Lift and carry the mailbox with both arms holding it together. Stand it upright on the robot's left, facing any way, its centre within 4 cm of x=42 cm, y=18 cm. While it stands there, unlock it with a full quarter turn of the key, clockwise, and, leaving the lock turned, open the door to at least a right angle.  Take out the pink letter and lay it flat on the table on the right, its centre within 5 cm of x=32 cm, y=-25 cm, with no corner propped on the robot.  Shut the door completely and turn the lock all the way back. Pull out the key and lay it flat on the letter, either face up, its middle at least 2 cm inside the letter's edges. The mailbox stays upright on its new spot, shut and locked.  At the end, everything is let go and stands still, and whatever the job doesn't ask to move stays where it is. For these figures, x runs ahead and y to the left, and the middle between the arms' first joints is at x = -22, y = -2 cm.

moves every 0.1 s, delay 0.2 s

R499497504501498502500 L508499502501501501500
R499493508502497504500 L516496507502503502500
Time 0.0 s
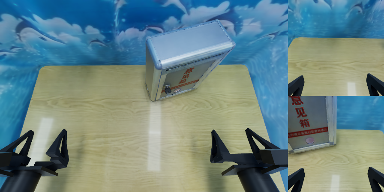C570 R555596257496539592600500504089e555582099 L433592256500535594600499501089e441582097

R499487516503494508500 L533493512504506503482
R501481523505493510500 L544491515506507504482
R501476527506491511500 L552489519508508505477
R500476528506490512500 L552488520508509505487
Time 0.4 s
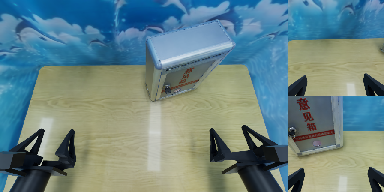C570 R553593261485535592599511512089e557584103 L445591258505532595600502494070e441582099

R500476528506490513500 L552488520507509506480
R501476529506491513500 L552487520507509506487
R500476528506490513500 L554486520508509505480
R500476528506490513500 L553487521508509505487
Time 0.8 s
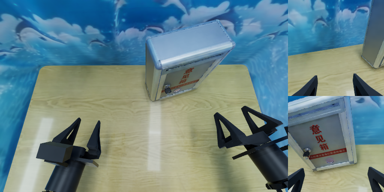C570 R552584271465523591592529528089e562587115 L467588264516524596598510481043e441585105

R501477529506491512500 L553488521508508506479
R500477529506491513500 L553487521508508506487
R499477527505491513500 L552486520508509505484
R501477526505491512500 L549487520508508504491
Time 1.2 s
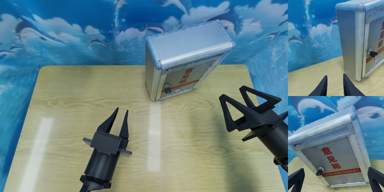C570 R550576281448508585579543544089e565590128 L489584270527517595593519470015e442589116

R502482520504494508500 L536489516506506503492
R503487516503496505500 L526491512504504503500
R502493508502498502500 L512493508503502502500
R502498503 L504495505
